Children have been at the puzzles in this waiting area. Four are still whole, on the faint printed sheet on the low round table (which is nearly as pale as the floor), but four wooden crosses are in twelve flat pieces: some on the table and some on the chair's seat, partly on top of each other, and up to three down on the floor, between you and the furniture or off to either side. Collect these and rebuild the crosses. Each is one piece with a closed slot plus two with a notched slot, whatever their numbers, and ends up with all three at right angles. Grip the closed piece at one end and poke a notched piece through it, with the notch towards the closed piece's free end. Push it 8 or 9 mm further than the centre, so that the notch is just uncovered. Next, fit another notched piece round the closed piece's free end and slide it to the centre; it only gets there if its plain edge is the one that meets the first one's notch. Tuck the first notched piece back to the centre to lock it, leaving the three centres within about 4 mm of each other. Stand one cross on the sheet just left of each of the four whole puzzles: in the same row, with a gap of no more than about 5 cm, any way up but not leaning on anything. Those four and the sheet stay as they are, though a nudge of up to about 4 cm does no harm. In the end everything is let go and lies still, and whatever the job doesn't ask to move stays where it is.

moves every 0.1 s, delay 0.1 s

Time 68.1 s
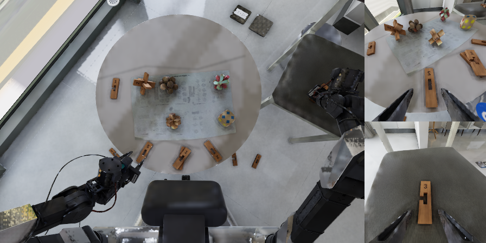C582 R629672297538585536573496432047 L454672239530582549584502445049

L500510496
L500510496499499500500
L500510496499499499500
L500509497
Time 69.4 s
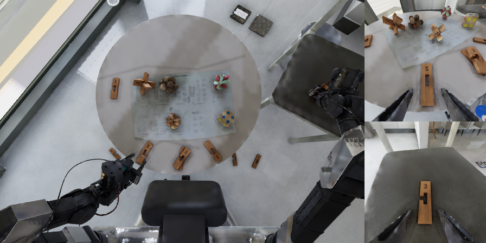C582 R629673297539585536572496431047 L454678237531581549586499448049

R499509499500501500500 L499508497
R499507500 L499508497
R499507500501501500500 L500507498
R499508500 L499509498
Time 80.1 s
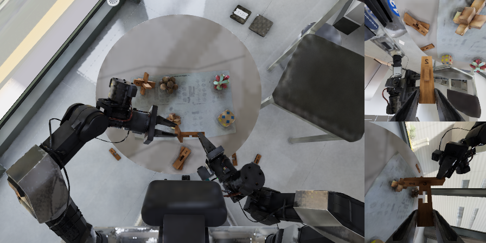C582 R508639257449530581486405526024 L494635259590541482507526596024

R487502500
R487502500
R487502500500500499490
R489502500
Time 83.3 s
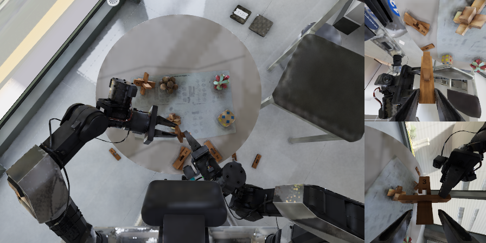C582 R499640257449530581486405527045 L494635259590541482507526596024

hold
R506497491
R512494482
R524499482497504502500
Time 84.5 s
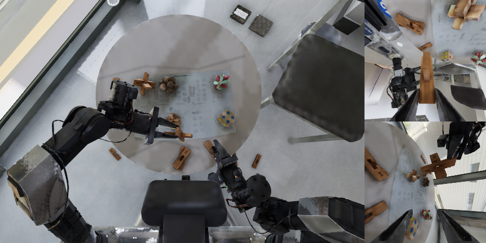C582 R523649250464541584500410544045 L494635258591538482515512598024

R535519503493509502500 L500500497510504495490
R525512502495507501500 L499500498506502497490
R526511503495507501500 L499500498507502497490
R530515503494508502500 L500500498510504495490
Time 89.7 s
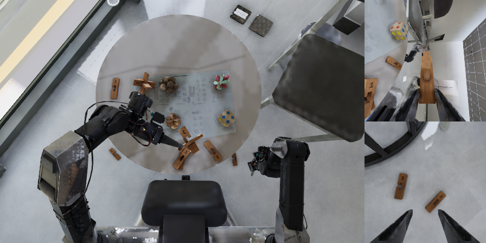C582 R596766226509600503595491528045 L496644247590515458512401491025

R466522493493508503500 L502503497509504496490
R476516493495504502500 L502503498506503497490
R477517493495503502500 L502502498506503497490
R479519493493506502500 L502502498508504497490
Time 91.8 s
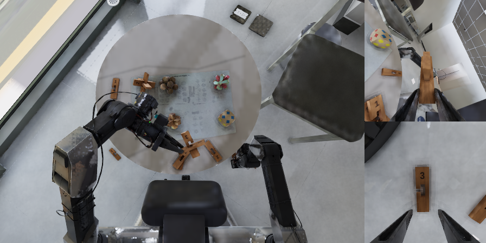C582 R577786223502599487600500510045 L497646244586517451495408460025

R497511496
R497507496
R498507497
R498507499
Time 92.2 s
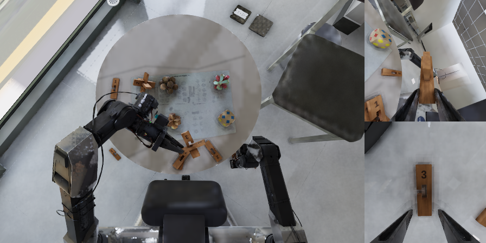C582 R577789222501599487600500510045 L497646244586517451495408460025

R499508498
R499508498500499501500
R499506498
R500504498500500500460
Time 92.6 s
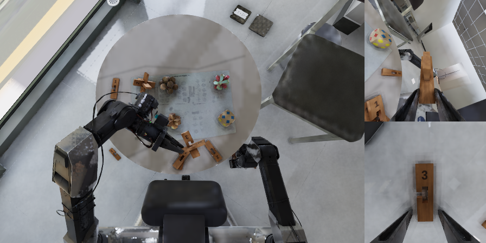C582 R576792222501599487599500510045 L497646244586517451495408460025

R500502498500500500460
R500502497499500500468
R500502497499500500476
R500502498500500500476
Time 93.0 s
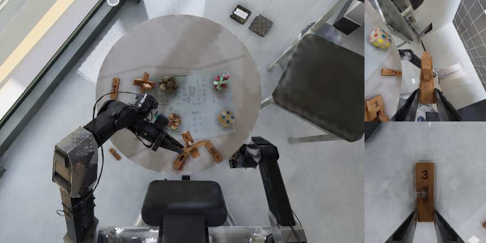C582 R576792222501599487599500510024 L497646244586517451495408460025

R500502498500500500476
R500502497
R500502497
R500502497
R500502497
R500502497
R500502497
R500502497
R500502497
R501491497 L501501500
R501480497500499501490 L502502500
R507469499502495503490 L502502500499500499490
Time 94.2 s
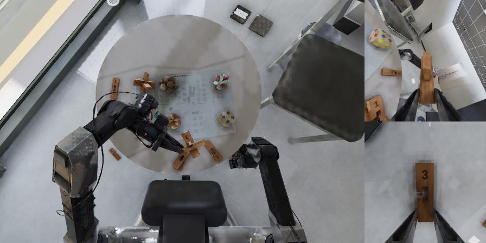C582 R576790219501599485599501510024 L498646244586517451495409460025

R513464506506491506490 L502502500
R518466507507492506490 L502502500
R521467505506493505490
R522467504507492506490
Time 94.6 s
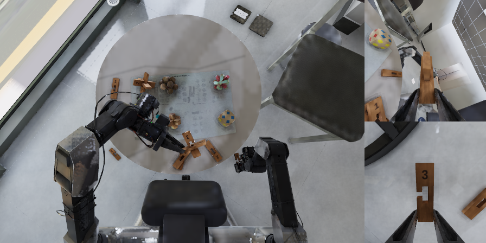C582 R581778220493599492597509524024 L498646245586516451494409460025

R524467504507492506490
R527467503506492505490
R527467503507492505490
R526468504507492506490
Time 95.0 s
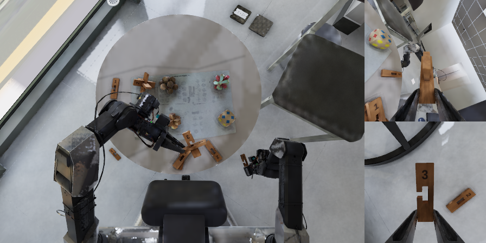C582 R589766220484599499591515539024 L498646245586516451494409460025

R526468503507492506490
R526467505507492505490
R525466503506493505490
R521464506507492505490
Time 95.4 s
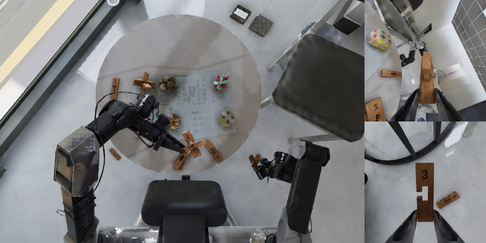C582 R598755219474596504583520552024 L498646245586516451494409460025

R518462507507492505490
R515462508507492505490
R510460509507492505490
R505459511508491505490
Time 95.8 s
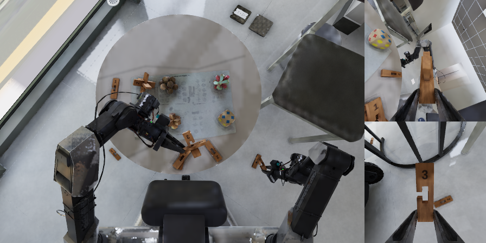C582 R602741220464593507573524564024 L498646245586516451494409460025

R502460512508491505490
R497462513508491505490
R491462514508491505490
R488464514507490505490
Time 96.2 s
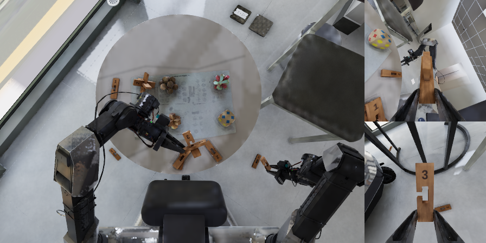C582 R599727222454588510562524575024 L498646245586516451494409460025

R485465514508490505490
R482466515508490506490
R480468513507490506490
R479468514508489506490
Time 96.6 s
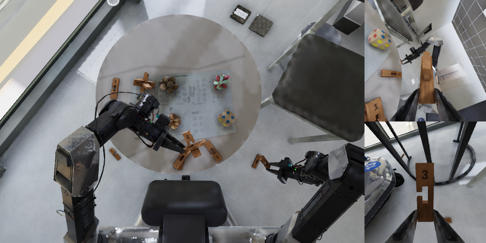C582 R593715226445583510550522584024 L498646245586516451494409460025

R478468514508489506490
R479469513508490506490
R478469513508489506490
R477468512507489506490
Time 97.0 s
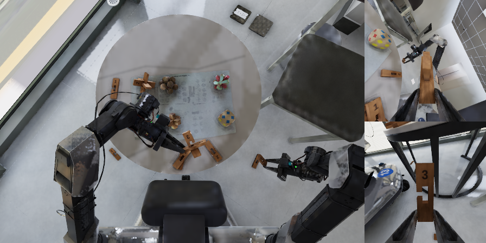C582 R584704230436576509535519592024 L498646245586516451494409460025

R477469513508489506490
R477470513508489506490
R476470513507490506490
R476470513507490506490
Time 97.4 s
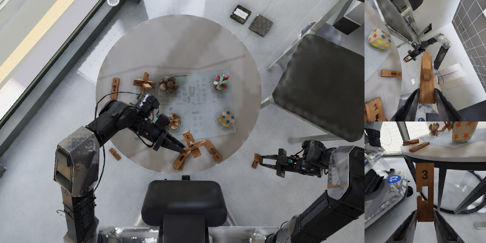C582 R576693234428570506521514597024 L498646245586516451494409460025

R475470513508489506490
R474471513508489507490
R474472512508489507490
R474473512508489507490
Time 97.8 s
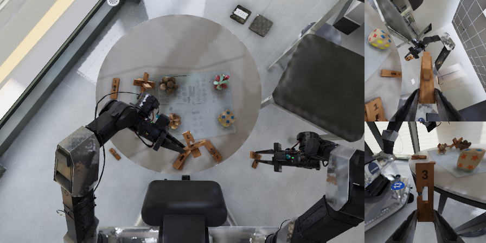C582 R566683239422562501506506600024 L498646245586516451494409460025

R473472513508489507490
R473473513507489507490
R473473513507489507490
R472474513507489507490
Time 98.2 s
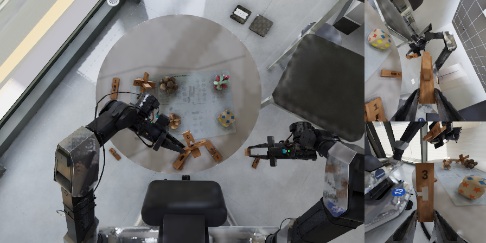C582 R557673244417555495492497600024 L498646245586516451494409460025

R472475513507489507490
R472476513507489507490
R471476513507489507490
R472478512507489508490
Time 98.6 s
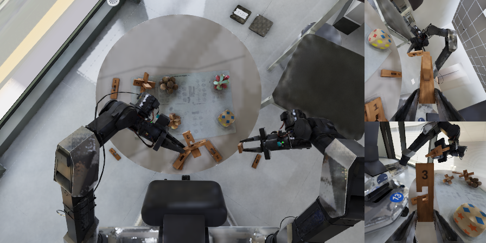C582 R546663250414549487479487597024 L498646245586516451494409460025

R471478512507489508490
R470479512506490507490
R470479511506489507490
R471481509506490507490
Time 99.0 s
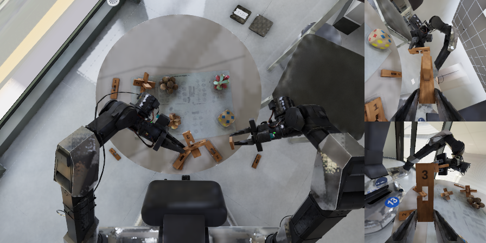C582 R536654254412542479467476591024 L498646245586516451494409460025

R473486508505491507490
R477489505504492506490
R481491505503494504490
R486494503502496503490
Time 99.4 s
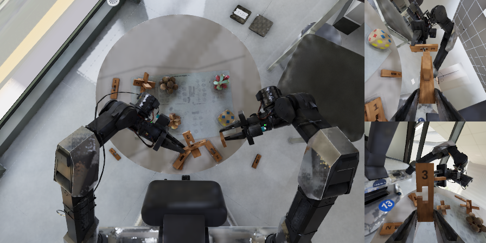C582 R527649257411537472460468586024 L498646245586516451494409460025

R488497500501497502490
R490500498
R491500497501499501490
R492499497
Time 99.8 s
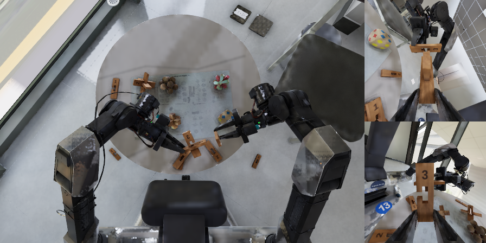C582 R523649258411535470459466585024 L498646245586516451494409460025

R492499496501499500490
R492497496501498501490
R492497497
R495498498
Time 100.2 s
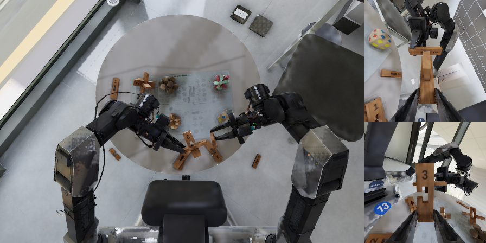C582 R520649256411535469457466584024 L498646245586516451494409460025

R498499499
hold
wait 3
R499499499
R497498500
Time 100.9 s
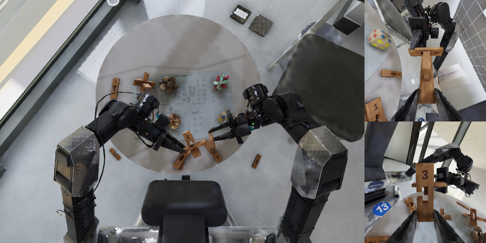C582 R519649256411535469457466584024 L498646245586516451494409460025

R495498499
R494499498
R496499498
R498499498
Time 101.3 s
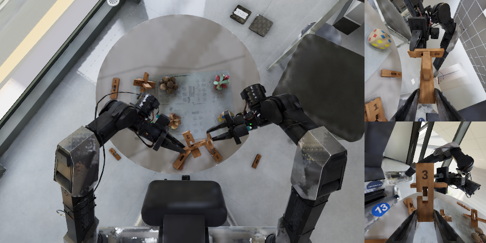C582 R518649256411535469457466584024 L498646245586516451494409460025

R499499499
R499499499
hold
hold
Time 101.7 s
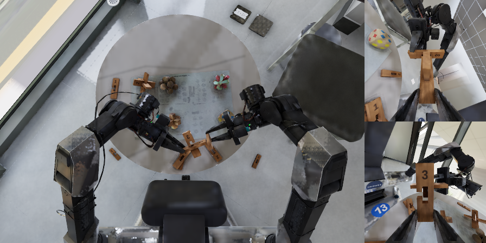C582 R517649256411535469457466584024 L498646245586516451494409460025

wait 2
R498500500
R496500499
R497500498
R498500498
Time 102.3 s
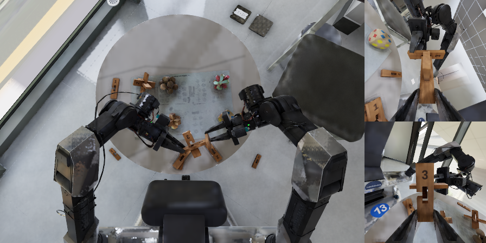C582 R516649255411535469457466584024 L498646245586516451494409460025

hold
R499500500
R499500500
R498500500
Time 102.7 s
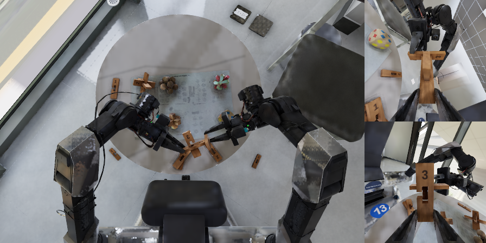C582 R516649255411535469457466584024 L498646245586516451494409460025

R498500499
R497500498
R497500498
R497500499
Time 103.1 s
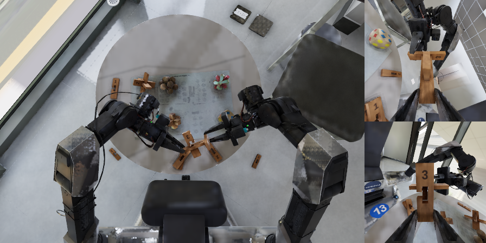C582 R515649255411535469457466584024 L498646245586516451494409460025

hold
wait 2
R497501498
R495501497
R495501498
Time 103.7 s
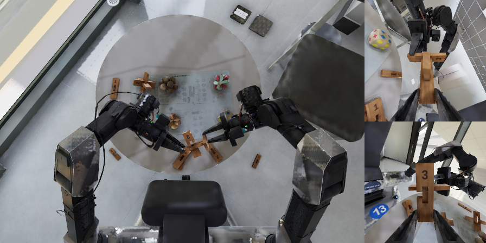C582 R514650254411535469457466584024 L498646245586516451494409460025

R495500498
R494501498500501501490
R495500498
R495500498
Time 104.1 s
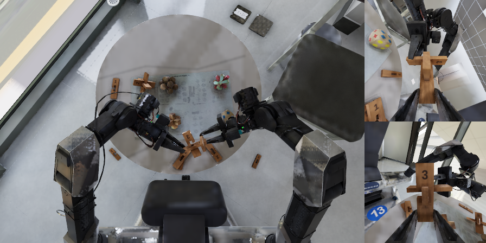C582 R512650254411534469458466584024 L498646245586516451494409460025

R494500497
R495500498
R495500498
R495501498
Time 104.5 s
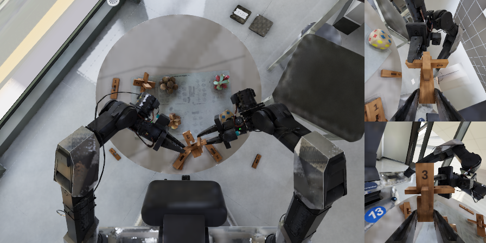C582 R510651253411534469458466584024 L498646245586516451494409460025

R495501498
R495501498
R494501498
R496500499
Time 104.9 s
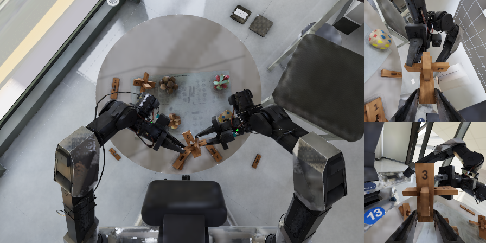C582 R508651252411534469458466584024 L498646245586516451494409460025

R496500499
R495501498
R494501498
R494500498
